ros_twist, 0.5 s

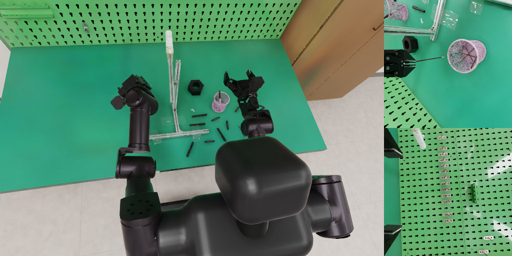R 662 -228 325, 100 8 4, 8 -99 -9, 112. L 657 200 214, 47 -30 -83, 79 55 25, 2. Camera 7 184 1154, 40 -17 -90, -15 -98 11

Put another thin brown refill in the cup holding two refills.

right_twist: {linear: {x: 0.000, y: 0.000, z: 0.000}, angular: {x: 0.00, y: 0.00, z: 0.00}}
right_gripper: {position: 0.112}
left_twist: {linear: {x: 0.001, y: 0.008, z: -0.036}, angular: {x: -0.21, y: 0.05, z: 0.11}}
left_gripper: {position: 0.000}
